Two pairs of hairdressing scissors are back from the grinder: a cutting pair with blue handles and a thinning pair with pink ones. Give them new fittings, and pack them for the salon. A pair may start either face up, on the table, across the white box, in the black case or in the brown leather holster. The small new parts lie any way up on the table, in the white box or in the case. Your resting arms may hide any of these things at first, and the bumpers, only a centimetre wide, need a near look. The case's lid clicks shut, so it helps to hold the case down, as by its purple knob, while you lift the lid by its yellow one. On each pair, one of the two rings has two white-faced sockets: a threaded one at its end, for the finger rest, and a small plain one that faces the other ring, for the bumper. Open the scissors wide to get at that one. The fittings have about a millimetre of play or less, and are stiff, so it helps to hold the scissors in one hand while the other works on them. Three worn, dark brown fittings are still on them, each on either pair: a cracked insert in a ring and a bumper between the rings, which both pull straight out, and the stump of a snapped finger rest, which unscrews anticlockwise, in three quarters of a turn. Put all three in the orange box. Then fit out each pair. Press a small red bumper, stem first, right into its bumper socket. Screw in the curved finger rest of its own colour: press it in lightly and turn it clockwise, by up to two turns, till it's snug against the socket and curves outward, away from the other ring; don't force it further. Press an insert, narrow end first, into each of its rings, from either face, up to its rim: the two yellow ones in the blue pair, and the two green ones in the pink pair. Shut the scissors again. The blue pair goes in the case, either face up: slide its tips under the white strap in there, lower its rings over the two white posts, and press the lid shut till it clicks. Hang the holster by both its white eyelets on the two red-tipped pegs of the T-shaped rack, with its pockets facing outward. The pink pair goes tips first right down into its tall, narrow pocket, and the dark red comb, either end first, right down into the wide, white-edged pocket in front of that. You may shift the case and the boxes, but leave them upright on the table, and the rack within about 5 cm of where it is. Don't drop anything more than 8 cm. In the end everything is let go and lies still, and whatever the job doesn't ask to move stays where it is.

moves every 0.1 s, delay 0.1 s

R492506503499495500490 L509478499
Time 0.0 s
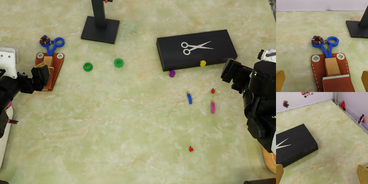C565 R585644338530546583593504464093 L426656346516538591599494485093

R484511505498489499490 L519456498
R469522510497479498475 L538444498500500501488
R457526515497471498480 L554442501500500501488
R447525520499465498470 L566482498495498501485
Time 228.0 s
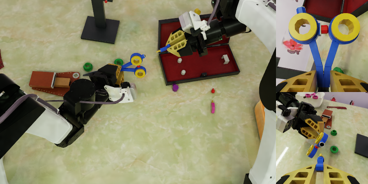C565 R526638349409539485478486597007 L494657343550522584527588461016

L499504499
L499504499
L499503499
L500502500
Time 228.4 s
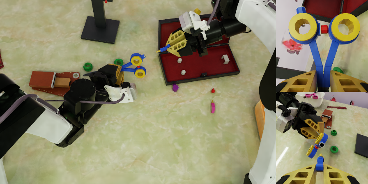C565 R526638349409539485478486597007 L494657343550523584526588461016

hold
hold
hold
hold
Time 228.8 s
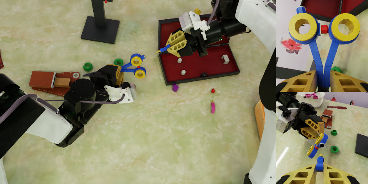C565 R526638349409539485478486597007 L493658343550523584526588460016

hold
R494503499
R490505499501500499493
R486506500
R485501503505500499493
R486497504506500499493
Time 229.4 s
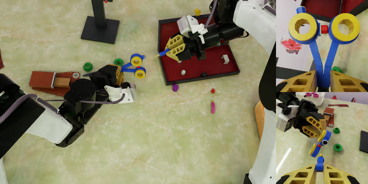C565 R525641347409539484479491597007 L493657343550523584526588460016

R487494505507500499493
R488492505508500499493
R488492505508500499493
R487491504508499499493
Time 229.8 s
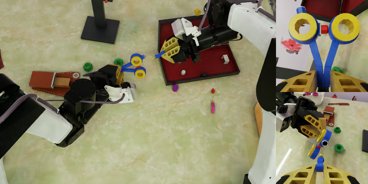C565 R523644347409539484479493598007 L494657343550523584526588460016

R489489504509499499493
R492487504509500499493
R494487504509500499493
R495486504509500499493
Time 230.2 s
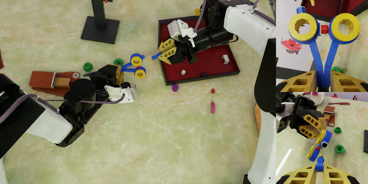C565 R521645347409539483479493598007 L494657343550523584526588460016

R495483505510499500493
R495483504509499500493
R496485503508499499493
R497488503506500499493
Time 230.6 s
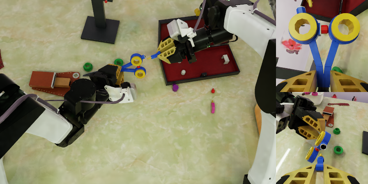C565 R520644347409539484479490597007 L494657343550523584526588460016

R499494503504500499493
R500499503
R501502502
R500502502
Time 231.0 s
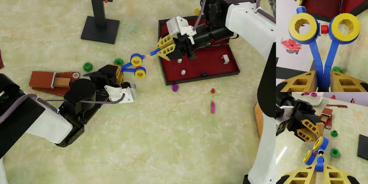C565 R519641348410540486479486597007 L494657343550523584526588460016

hold
hold
hold
hold
R500502500
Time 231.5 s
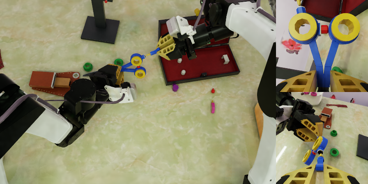C565 R519641348410541486479485596007 L494657343550523584526588460016

R500502500
R500502500
R499504499
R498505498
R498505498
R498505497
R499505497
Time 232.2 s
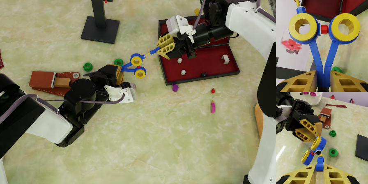C565 R519641349410541487479484596007 L494657343550523584526588460016

R499505496
R499505496
R500505496
R500505496
R500504496
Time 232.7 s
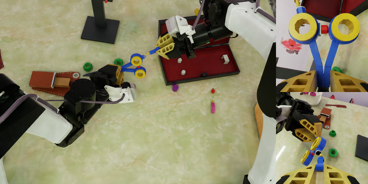C565 R519641348410541487479484596007 L494657343550523584526588460016

R500503498
hold
hold
hold
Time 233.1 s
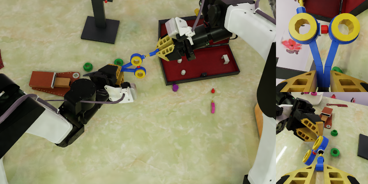C565 R519642348410541486479485597007 L494657343550523584526588460016

R500499500
R500498500
R500498500
R500498500
R500498500
R500498500
R500499499
R500499500
R500498500
R500499500
R500499500
R500498500
R500499500
R499498500
R499497499
R499497499
R500497500
R500497500
R500497500
R500497500
R500497500
R500497500
R500497500
R500498499
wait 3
R497500498
R495501498
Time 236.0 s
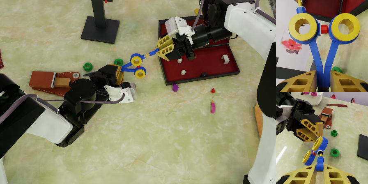C565 R519642348410541486479486597007 L494657343550523584526588460016

R495502498
R494503499
R493504499
R492504499
